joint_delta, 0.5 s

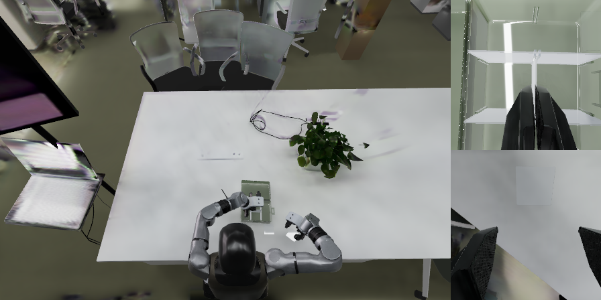R joints -85 -109 98 -24 47 50 43, 161 -306 93, -1 0 -100, 76 -65 -1, 66. L joints -88 11 -84 35 -49 34 -40, 289 -112 51, -3 -53 -85, -100 6 0, 1. Camera -89 29 1192, 55 1 -83, 0 -100 -2

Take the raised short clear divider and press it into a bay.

R500500500500500500500501 L506498495500502502504512
